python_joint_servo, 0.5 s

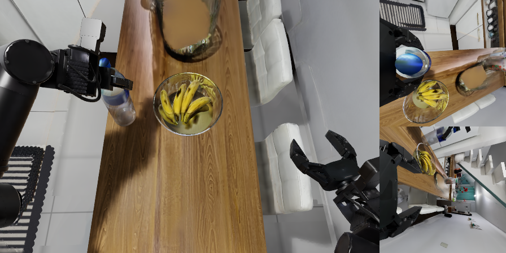R joints 0 -11 -32 -146 -3 68 45, 479 -347 241, 93 23 -29, 24 -97 -1, 103. L joints -92 29 -65 -52 111 75 42, 661 206 205, 44 -8 -89, -17 -99 1, 84. Camera 233 11 859, 40 -5 -92, -3 -100 4
right.servo_j([0.005, -0.186, -0.555, -2.550, -0.044, 1.188, 0.785])
right.gripper.move(0.103)
left.servo_j([-1.603, 0.502, -1.139, -0.910, 1.933, 1.301, 0.730])
left.gripper.move(0.084)

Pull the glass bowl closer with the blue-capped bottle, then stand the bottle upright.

left.servo_j([-1.598, 0.510, -1.136, -0.923, 1.938, 1.298, 0.736])
left.gripper.move(0.103)
